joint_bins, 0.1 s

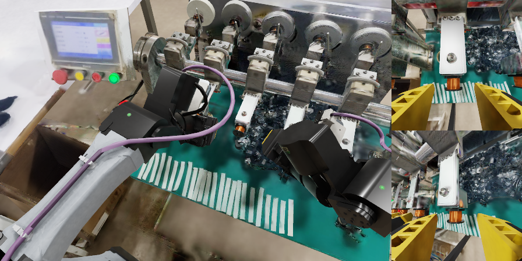R joints 55 89 81 -40 26 68, 295 -10 231, 69 24 -68, -18 -86 -48, 62. L joints -21 77 74 -49 -5 -7, 335 196 227, 60 -14 -79, -22 -98 1, 63. Camera -1 81 754, 50 18 -85, 19 -98 -9

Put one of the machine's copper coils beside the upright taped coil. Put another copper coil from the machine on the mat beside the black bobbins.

128 128 128 128 128 128 170 128 128 128 128 128 128 170
